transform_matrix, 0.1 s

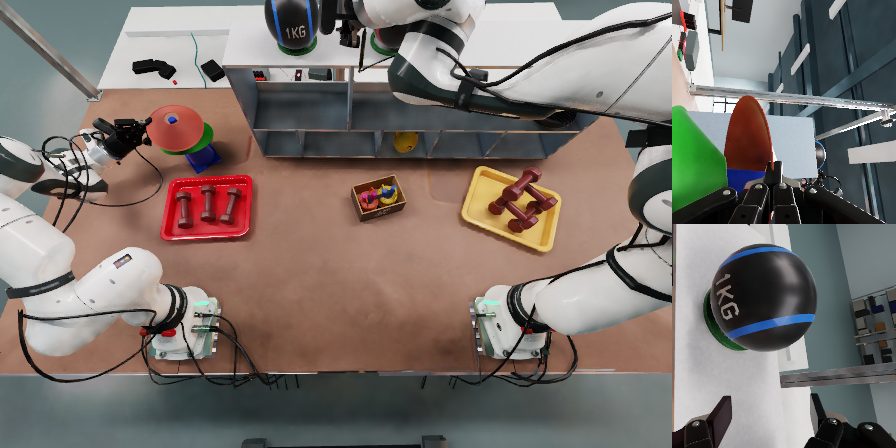R 621 7 549, 77 32 -54, 60 -11 79, 68. L 615 684 213, 47 -84 29, -3 31 95, 3. Camera -46 20 935, 35 1 -94, 0 -100 -1
right matrix: -0.197 0.601 0.775 0.621 0.941 -0.107 0.322 0.007 0.276 0.792 -0.544 0.549; gripper: 0.068
left matrix: 0.885 -0.030 0.465 0.615 0.451 0.310 -0.837 0.684 -0.120 0.950 0.288 0.213; gripper: 0.003

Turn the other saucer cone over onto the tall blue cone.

right matrix: -0.197 0.602 0.774 0.620 0.940 -0.107 0.323 0.008 0.277 0.792 -0.545 0.549; gripper: 0.067
left matrix: 0.891 -0.032 0.453 0.615 0.440 0.308 -0.844 0.685 -0.113 0.951 0.288 0.191; gripper: 0.000
